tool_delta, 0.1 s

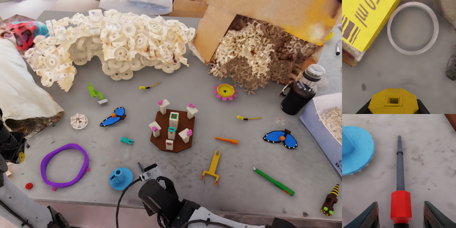R -62 712 238, -37 69 63, 86 0 50, 44. L -550 707 344, -15 99 0, 0 0 100, 37. Camera 761, 0 80 61, 100 0 0

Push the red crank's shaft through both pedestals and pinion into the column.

R496500508500498499499 L500500500500500500489
